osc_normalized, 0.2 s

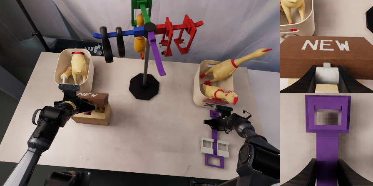R 328 -396 29, 20 -2 -98, -10 -100 0, 26. L 317 272 231, 58 0 -82, 0 -100 0, 28. Camera 53 10 902, 44 2 -90, 9 -100 2

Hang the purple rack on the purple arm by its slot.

[0.000, 0.000, 0.000, 0.000, 0.000, 0.000, 1.00, 0.112, -0.004, 0.029, 0.000, -0.024, 0.006, 1.00]
